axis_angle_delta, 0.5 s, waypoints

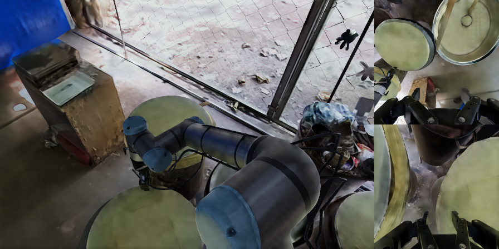R 613 -66 36, -11 7 -99, -85 52 13, 53. L 386 294 426, 49 0 -87, 1 100 1, 88. Camera 160 58 895, 54 -38 -75, -58 -82 0

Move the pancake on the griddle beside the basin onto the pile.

right position: -0.1 0.1 -2.3; rotation: -0.09 0.96 0.27 0.3; gripper: 5.2
left gripper: 8.8
